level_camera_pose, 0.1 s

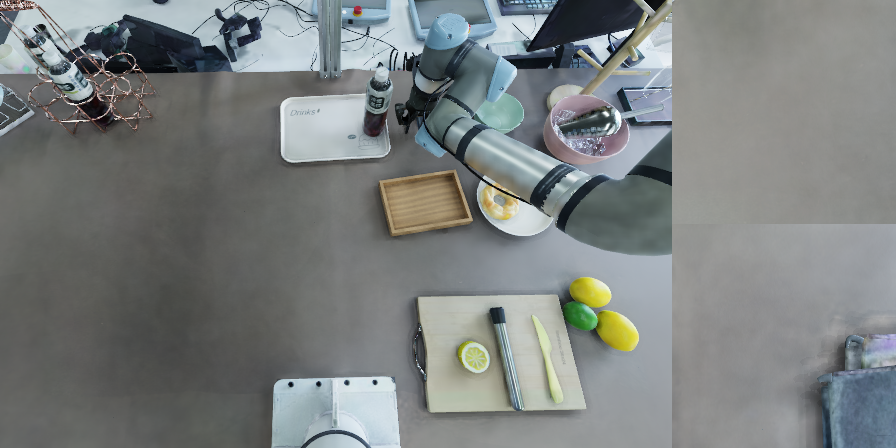R 225 788 595, 0 100 0, 100 0 3, 40. L -846 582 271, -11 99 -1, 99 11 1, 88. Camera 810, 0 93 36, 100 0 0
R556697399500600500600500503040 L289646318489599499599511501088

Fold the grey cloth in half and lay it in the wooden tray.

R556698399500600500600500503040
